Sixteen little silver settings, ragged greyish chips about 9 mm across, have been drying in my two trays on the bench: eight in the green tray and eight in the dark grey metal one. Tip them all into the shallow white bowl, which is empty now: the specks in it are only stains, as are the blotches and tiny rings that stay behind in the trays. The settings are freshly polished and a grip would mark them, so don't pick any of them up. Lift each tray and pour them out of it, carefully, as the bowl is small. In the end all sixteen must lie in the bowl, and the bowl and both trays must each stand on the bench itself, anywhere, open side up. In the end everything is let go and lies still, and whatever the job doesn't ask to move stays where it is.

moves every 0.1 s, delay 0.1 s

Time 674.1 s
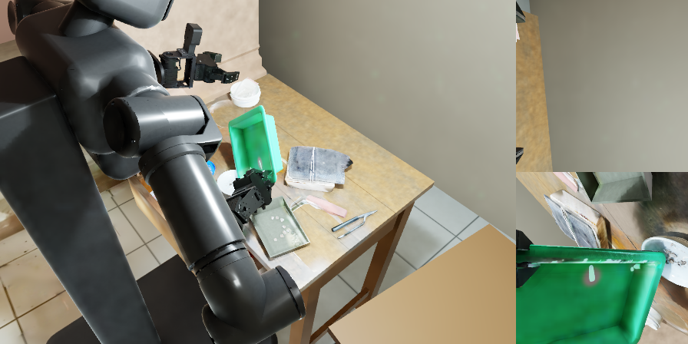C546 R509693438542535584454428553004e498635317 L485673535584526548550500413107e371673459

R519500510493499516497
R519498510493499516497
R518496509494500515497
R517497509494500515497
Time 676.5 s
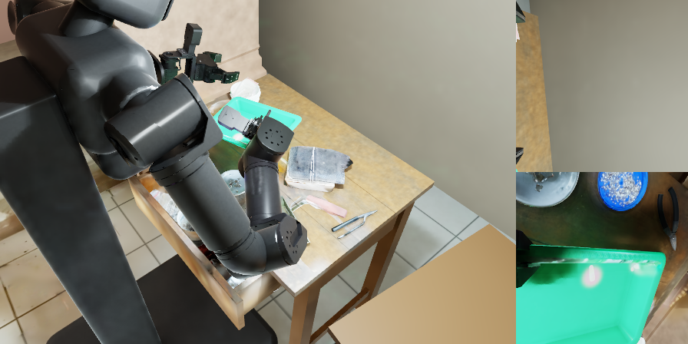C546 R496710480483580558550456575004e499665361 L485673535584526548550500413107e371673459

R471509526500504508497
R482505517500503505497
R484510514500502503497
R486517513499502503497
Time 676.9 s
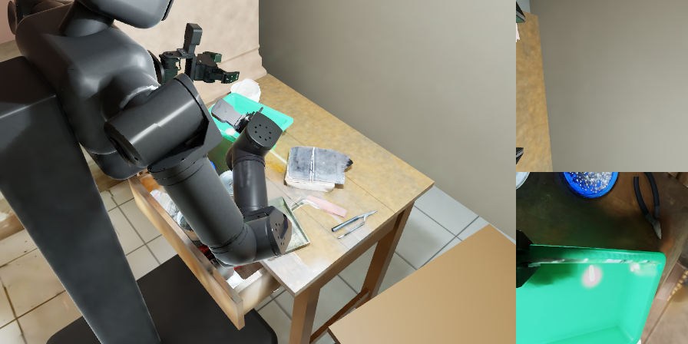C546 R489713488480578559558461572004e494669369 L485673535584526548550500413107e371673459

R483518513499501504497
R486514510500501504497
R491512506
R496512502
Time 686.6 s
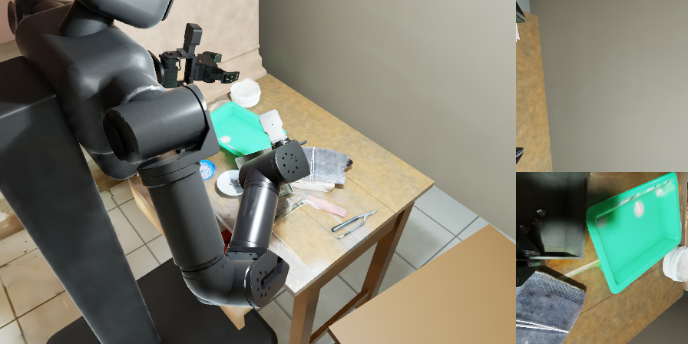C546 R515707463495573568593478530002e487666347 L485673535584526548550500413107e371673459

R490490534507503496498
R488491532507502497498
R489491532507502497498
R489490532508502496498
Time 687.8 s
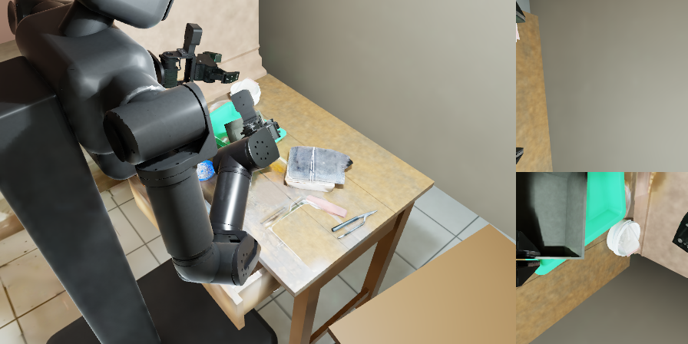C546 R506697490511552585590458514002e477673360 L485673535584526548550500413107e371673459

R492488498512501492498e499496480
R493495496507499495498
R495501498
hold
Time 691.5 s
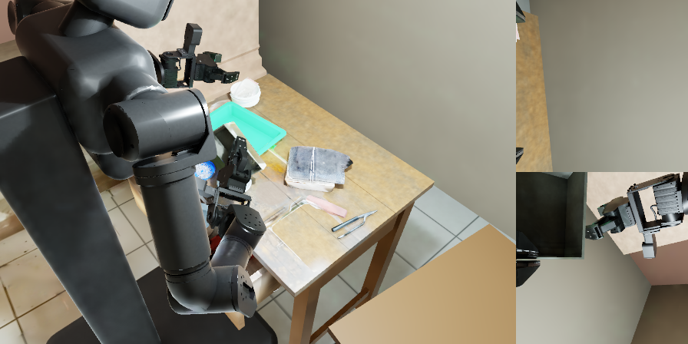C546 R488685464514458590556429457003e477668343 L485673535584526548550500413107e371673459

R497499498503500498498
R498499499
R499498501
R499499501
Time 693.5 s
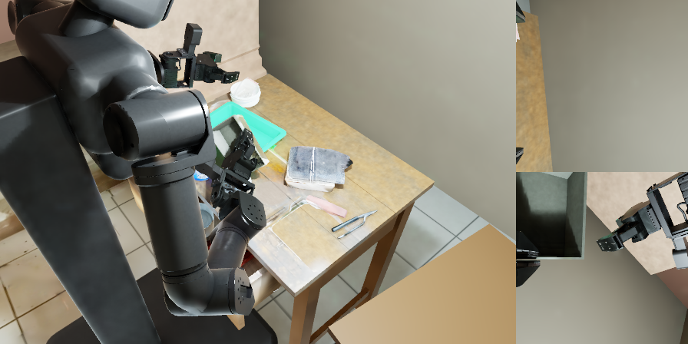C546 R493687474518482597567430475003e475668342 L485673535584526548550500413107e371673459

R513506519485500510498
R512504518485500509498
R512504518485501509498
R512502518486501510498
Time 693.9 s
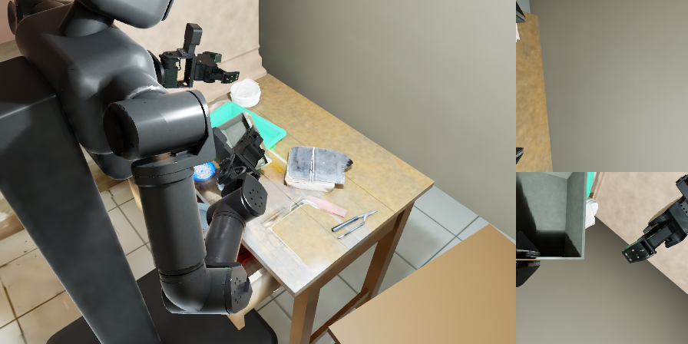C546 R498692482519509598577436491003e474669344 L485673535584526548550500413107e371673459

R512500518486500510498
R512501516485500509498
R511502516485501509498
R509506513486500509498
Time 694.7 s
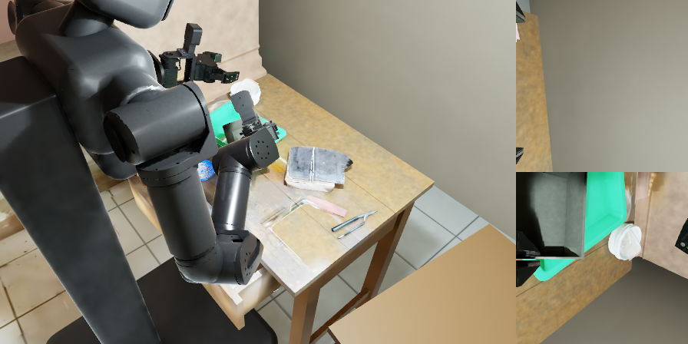C546 R505700488508556582592464517003e479672360 L485673535584526548550500413107e371673459

R513505480494499502498
R510508472493497504498
R516512465491498504498
R510508477494499502498
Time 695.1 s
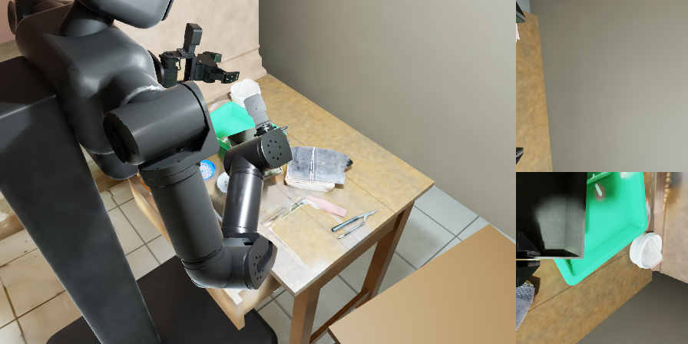C546 R510702478501565576593471523003e485670356 L485673535584526548550500413107e371673459

R509507477495498502498
R508508469494497503498
R514510463493498502498
R508507476496499502498
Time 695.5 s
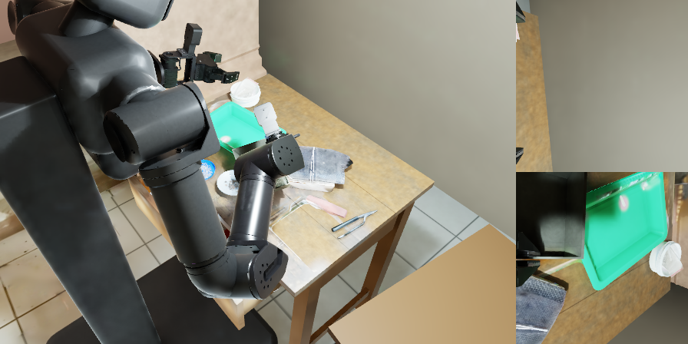C546 R513705468496571570593477529003e488667349 L485673535584526548550500413107e371673459

R509507476496499502498
R508508469495497503498
R512509462494498502498
R508506475496499501498
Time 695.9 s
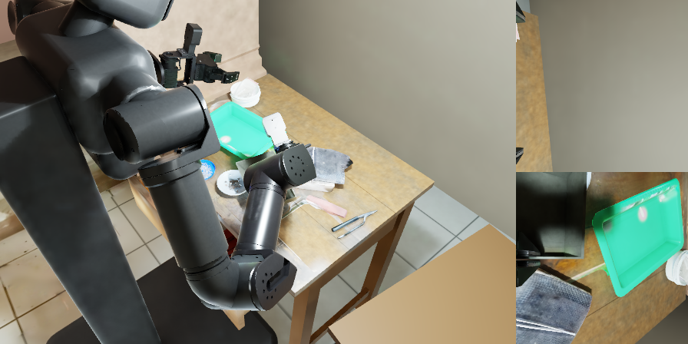C546 R517708457492575565593482533003e490663342 L485673535584526548550500413107e371673459

R507507475496498501498
R508508469495497502498
R512512462494498502498
R508508474496499501498
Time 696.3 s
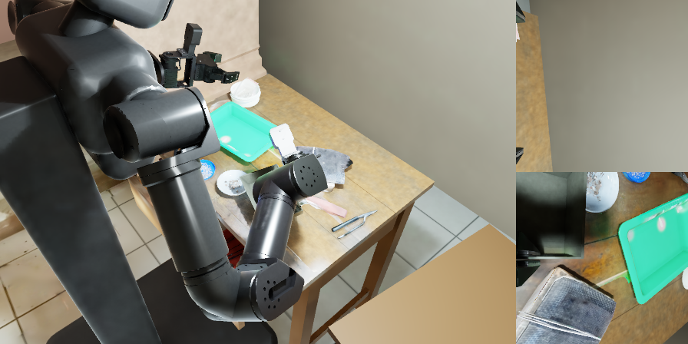C546 R519710446488579561592486537003e491658335 L485673535584526548550500413107e371673459

R506515478496500501498
R505519479497499501498
R506521477497499501498
R505516481497499501498
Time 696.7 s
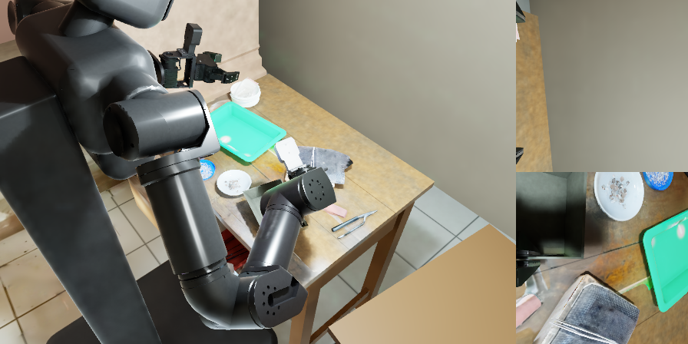C546 R521716438486581557591488539003e492655330 L485673535584526548550500413107e371673459

R504515488
R502514494
R500513497
R500510499
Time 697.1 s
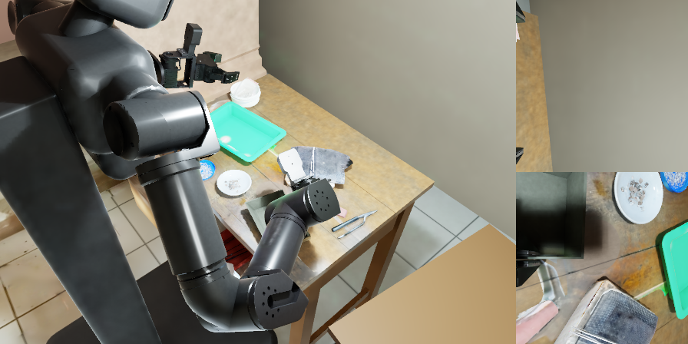C546 R522721434485582556591490540003e491654329 L485673535584526548550500413107e371673459

R501508499
R501507499
R501507499
R501506499
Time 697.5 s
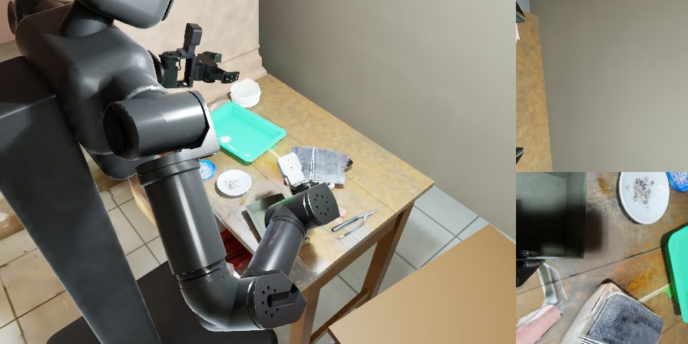C546 R522724434485582556591490540003e491655330 L485673535584526548550500413107e371673459

R501506499
R501505499
R501503499
R501502499
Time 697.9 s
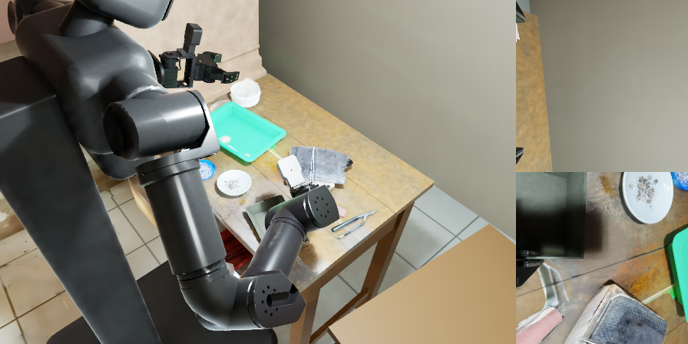C546 R522726434485582556591490540003e491655330 L485673535584526548550500413107e371673459

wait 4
R500499499500500500524
R500497499500500500524
R499482499500500500529
R497468497500500500516
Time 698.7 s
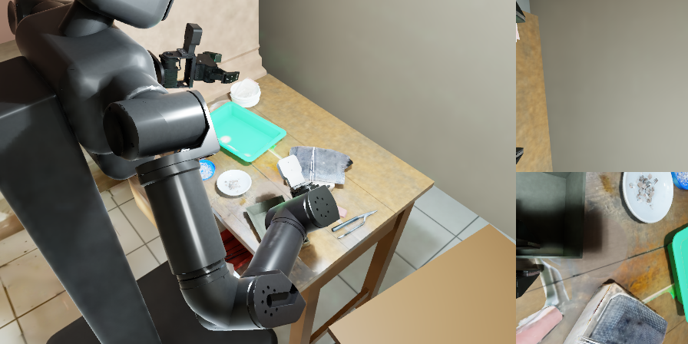C546 R523724434485582556591490540023e491655330 L485673535584526548550500413107e371673459

R496461497500500500509
R494462496
R494462496
R493463495
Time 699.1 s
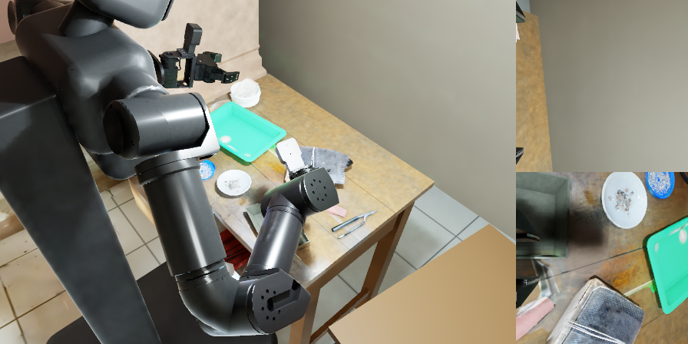C546 R521710433485582556591490539035e492651326 L485673535584526548550500413107e371673459

R496478497
R498493499
R499501498
R499500499
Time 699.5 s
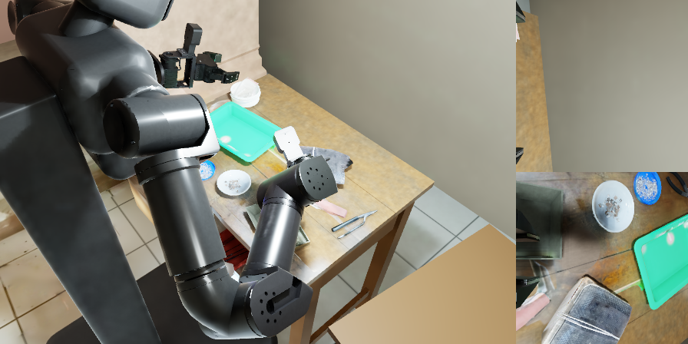C546 R520702432485582556591490539035e492649324 L485673535584526548550500413107e371673459

R499500499
hold
hold
hold
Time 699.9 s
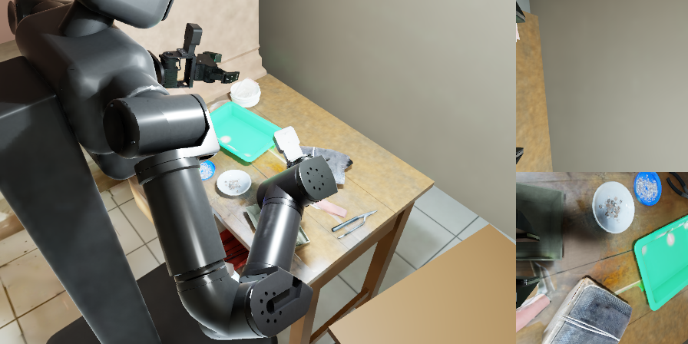C546 R520702432485582556591490540035e492649324 L485673535584526548550500413107e371673459

hold
hold
hold
hold
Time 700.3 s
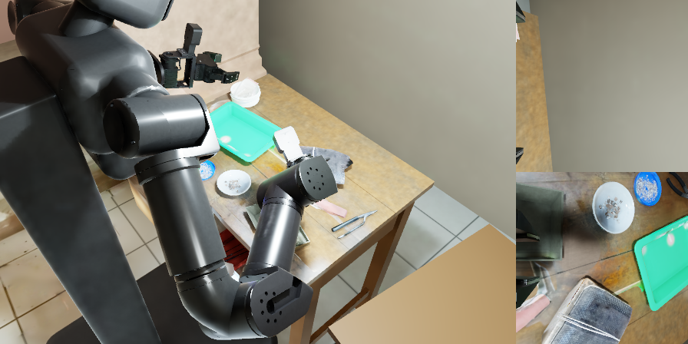C546 R520702432485582555591490540035e492649324 L485673535584526548550500413107e371673459

hold
hold
hold
hold
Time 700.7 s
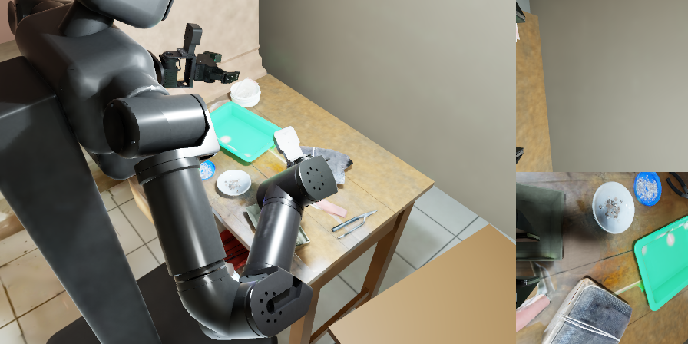C546 R520702432485582555591490540035e492649324 L485673535584526548550500413107e371673459

done
